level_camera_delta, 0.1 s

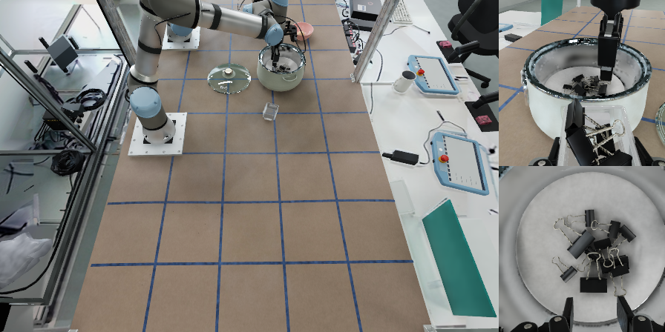R 122 898 1116, 0 100 0, 7 0 -100, 44. L 99 867 1309, 27 46 -85, -95 0 -30, 64. Camera 1015, 0 88 48, 100 0 0

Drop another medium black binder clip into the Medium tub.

R500526500500500500501 L500500500500500500460
